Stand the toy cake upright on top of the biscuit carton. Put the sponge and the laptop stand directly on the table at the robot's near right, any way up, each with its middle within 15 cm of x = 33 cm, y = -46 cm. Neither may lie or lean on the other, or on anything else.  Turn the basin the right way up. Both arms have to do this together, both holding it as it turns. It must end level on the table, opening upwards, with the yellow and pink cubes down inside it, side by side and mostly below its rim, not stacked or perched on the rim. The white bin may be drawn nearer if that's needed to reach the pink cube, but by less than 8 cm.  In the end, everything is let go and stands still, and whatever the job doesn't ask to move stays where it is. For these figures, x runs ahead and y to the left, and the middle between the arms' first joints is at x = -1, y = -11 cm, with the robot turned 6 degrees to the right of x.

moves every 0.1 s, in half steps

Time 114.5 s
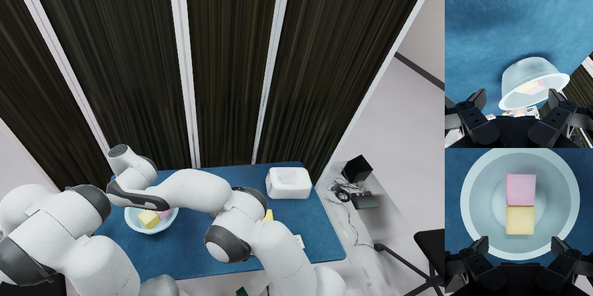C546 R413729384500600499573500431085e513647321 L371740362565568536482469593085e415619304

hold
hold
hold
hold
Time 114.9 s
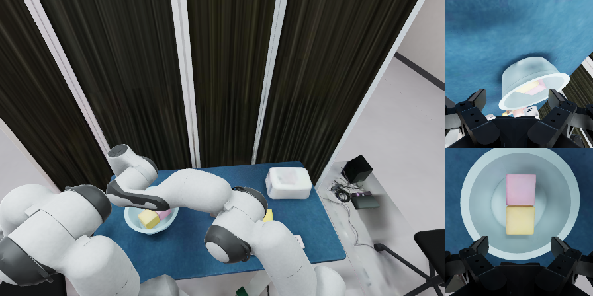C546 R413729384500600499573500431085e513647321 L371740362565568536482469593085e415619304

hold
hold
hold
hold
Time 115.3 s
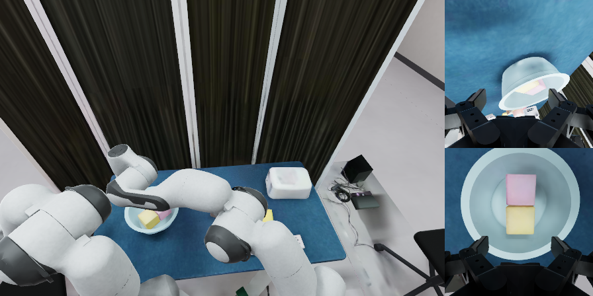C546 R413729384499600500573500431085e513647321 L371740362565568536482469593085e415619304

done
